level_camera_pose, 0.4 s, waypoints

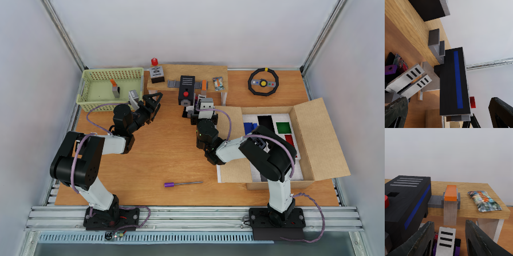R 43 776 573, 2 -2 100, 100 -2 -2, 30. L -137 780 583, 61 9 79, 24 -97 -8, 74. Camera 961, 0 86 50, 100 0 0
R511694393502498600600498498030 L466695396561509579524403492074

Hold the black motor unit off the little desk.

R511694393502497600600498498030 L472697393568504573508400498075
